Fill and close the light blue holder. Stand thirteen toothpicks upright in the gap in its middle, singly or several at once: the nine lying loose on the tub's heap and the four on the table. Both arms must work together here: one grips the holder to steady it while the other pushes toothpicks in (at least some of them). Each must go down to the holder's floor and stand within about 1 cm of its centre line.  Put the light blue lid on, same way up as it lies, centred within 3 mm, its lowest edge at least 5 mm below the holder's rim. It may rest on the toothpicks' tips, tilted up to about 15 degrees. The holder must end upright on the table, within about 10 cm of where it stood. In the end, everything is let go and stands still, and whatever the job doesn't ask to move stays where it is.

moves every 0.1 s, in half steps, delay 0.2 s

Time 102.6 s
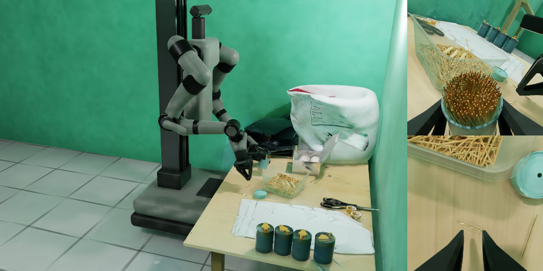C520 R550702661531594490471500404019e461639683 L572695694525505403412460475048e509634783

hold
hold
hold
hold
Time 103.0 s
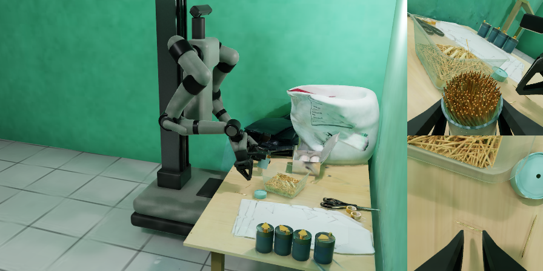C520 R550702661531594490471500404019e461639683 L572695694525505403412460475048e509634783

R509510495
R520518491
R519514489
R519508487e516500514
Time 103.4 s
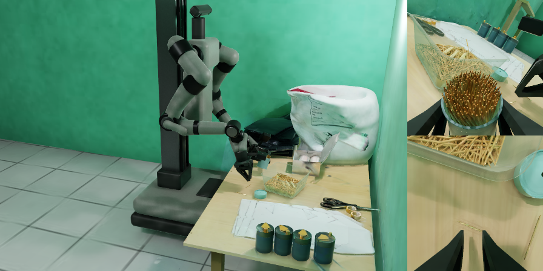C520 R550705662529595492471500404019e463639683 L572695694525505403412460475048e509634783

R510514488e512500517
R507516495
R501510497
R501506491
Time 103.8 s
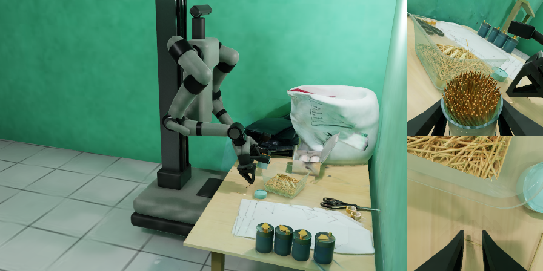C520 R553708661531595491472500404019e465640684 L572695694525505403412460475048e509634783

R505506490
R503510490
R505508492
R505506490e507498512
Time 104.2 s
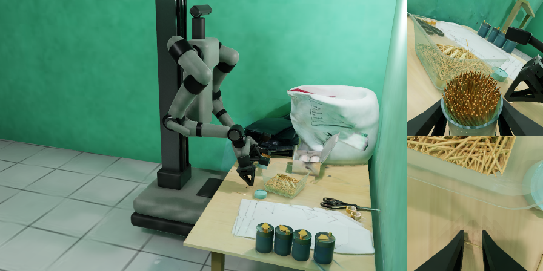C520 R553710661530595492471501404019e466640685 L572695694525505403412460475048e509634783

R507506489e507498512
R504504494
R497504497
R499502496
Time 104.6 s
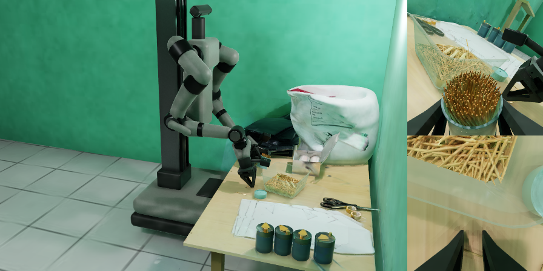C520 R554711660531595491471500404019e467640686 L572695694525505403412460475048e509634783

R499502496
R498502494
R498502494
R497502497
R497502497
R499502496
R499502496
R499502496
R497502497
R497502497
R499504496
R497506497
R497506497
R497506497
R496506495
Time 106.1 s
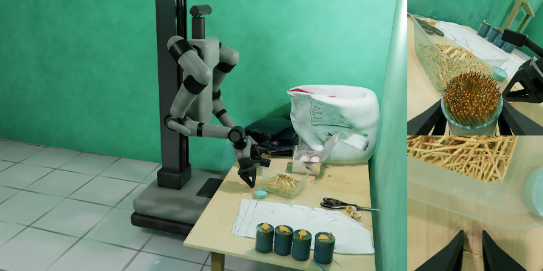C520 R554711660532594491471500404019e467640686 L572695694525505403412460475048e509634783

R496506495
R496506495
R496506495
R497504497
R497506497
R496506495
R496506495
R496506495
R497506497
R496506495
R487504498
R479504501
R470502505
R467500508
R460502508
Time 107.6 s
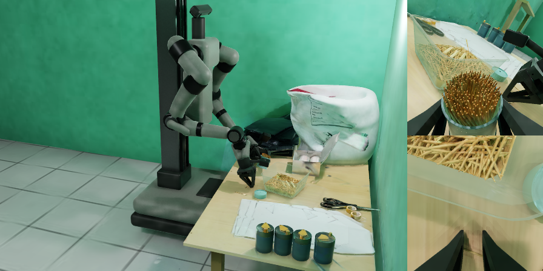C520 R553711661532594491470501404019e465639687 L572695694525505403412460476048e509634783

R458502509
R457504511
R459502511
R466500506
